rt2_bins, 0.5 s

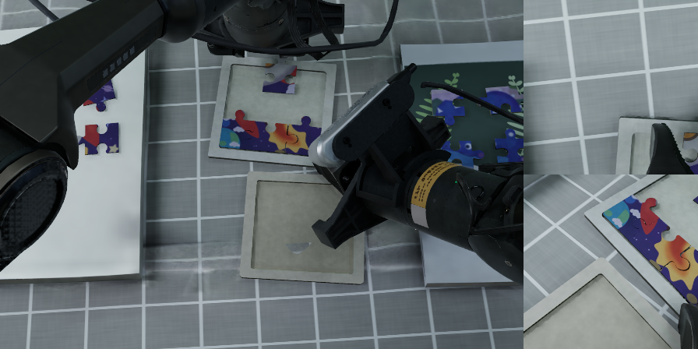R 319 -28 16, 54 55 -64, 71 -70 -1, 0. L 432 30 42, 29 -4 -96, -4 -100 3, 33. Camera -25 19 711, 43 2 -90, 1 -100 -2

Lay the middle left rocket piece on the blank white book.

0 128 128 128 128 128 128 255 131 118 122 128 129 125 165
